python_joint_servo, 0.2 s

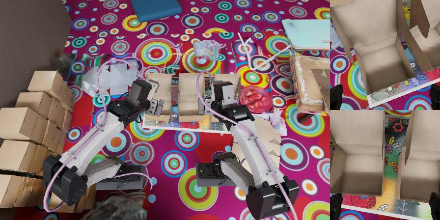R joints 11 53 47 -45 5 6, 261 -194 201, 64 3 -77, 6 -100 1, 88. L joints -33 64 53 -37 -5 -6, 273 69 216, 61 -29 -74, -43 -90 0, 89. Camera -138 8 919, 46 0 -89, -3 -100 -2
right.servo_j([0.200, 0.918, 0.816, -0.780, 0.096, 0.103])
right.gripper.move(0.088)
left.servo_j([-0.581, 1.117, 0.930, -0.654, -0.095, -0.108])
left.gripper.move(0.089)

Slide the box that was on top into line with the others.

right.servo_j([0.208, 0.928, 0.843, -0.758, 0.137, 0.155])
right.gripper.move(0.089)
left.gripper.move(0.090)
